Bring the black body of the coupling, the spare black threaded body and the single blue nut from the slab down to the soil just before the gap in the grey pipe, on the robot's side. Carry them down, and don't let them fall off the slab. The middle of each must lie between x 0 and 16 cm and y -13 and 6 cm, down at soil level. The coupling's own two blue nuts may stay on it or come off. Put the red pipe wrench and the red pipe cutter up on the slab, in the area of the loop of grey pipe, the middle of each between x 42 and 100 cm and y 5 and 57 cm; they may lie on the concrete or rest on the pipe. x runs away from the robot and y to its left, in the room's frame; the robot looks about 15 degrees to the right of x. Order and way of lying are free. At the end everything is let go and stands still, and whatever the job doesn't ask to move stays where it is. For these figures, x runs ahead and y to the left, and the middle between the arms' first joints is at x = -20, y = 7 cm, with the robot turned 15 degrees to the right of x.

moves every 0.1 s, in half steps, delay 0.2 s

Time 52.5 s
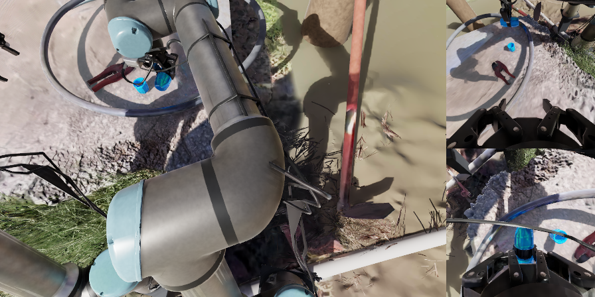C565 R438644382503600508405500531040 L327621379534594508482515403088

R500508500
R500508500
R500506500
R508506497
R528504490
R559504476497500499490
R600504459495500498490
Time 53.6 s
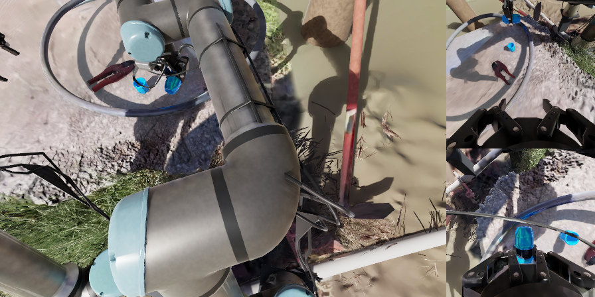C565 R449645377504600506405502530040 L327621379534594508482515403088

R661528383490500497490
R661538364490500497490
R660550345489500498490
R665564318487500499490
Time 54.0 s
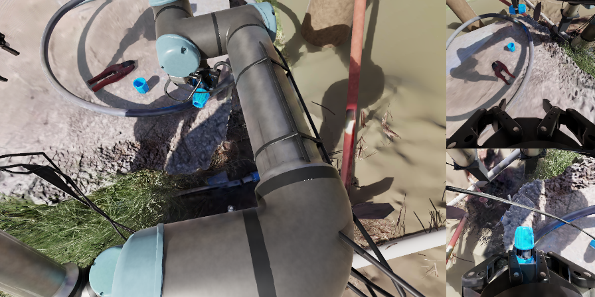C565 R471647363505600502405504530040 L327621379534594508482515403088

R628556350489500500490
R621566338489500500490
R610574329490500502490
R604584319490500502490
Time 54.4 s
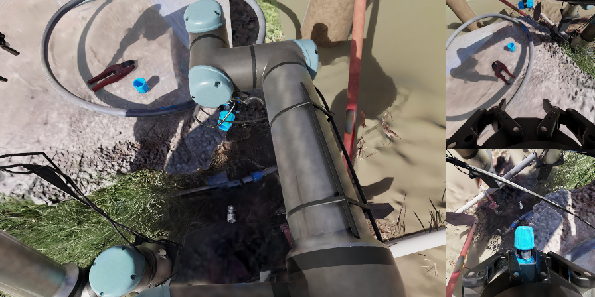C565 R490652345506600497405507530040 L327621379534594508482515403088

R592588317488502502490
R576586331490502502490
R558576357490502502490
R540560394494500502490
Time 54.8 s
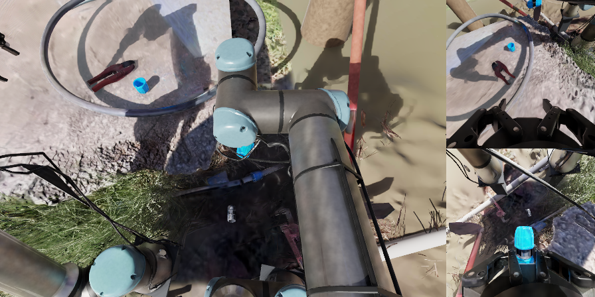C565 R502661324505600493405507530040 L327621379534594508482515403088

R523542430
R513526459
R507516478
R502510489
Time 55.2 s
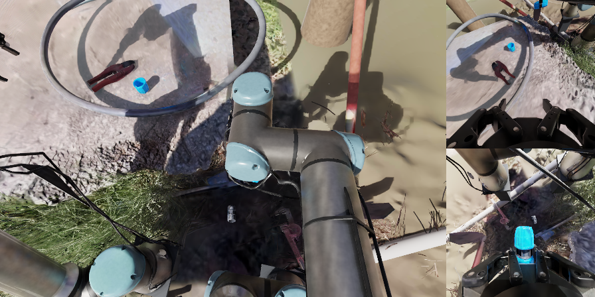C565 R508668310505599490405507530040 L327621379534594508482515403088

R500508496
R501506497
R499506498
R499504498
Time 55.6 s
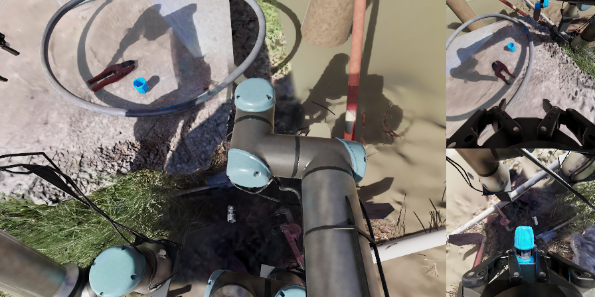C565 R508669308505599490405507530040 L327621379534594508482515403088

R499504498
R499504498
R499504498
R499504498
R499504498
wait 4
R500512504498498501490
R499542515496492500490
R496590525492482501490
R491644533488470502490
R486698531482460504490
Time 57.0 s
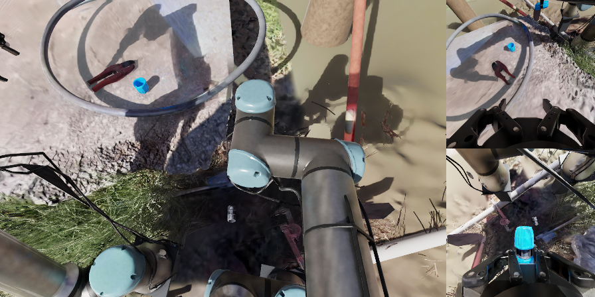C565 R508672309504599489404507529040 L327621379534594508482515403088

R479740518479452506490
R473766497477446508490
R479710489481456507490
R475712467481456507490
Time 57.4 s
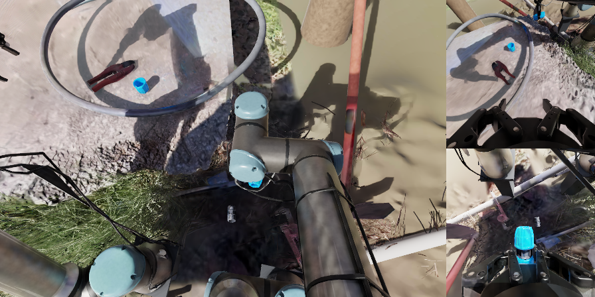C565 R507697313505598483401507511040 L327621379534594508482515403088

R475704450481456507490
R474698435482456509490
R476678430484460508490
R482638439488468507490
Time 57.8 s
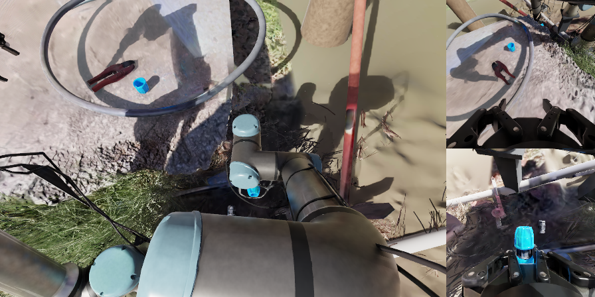C565 R504720310505597477400504494040 L327621379534594508482515403088

R488590455491480503490
R493552470494488502490
R496528484496494501490
R499514492
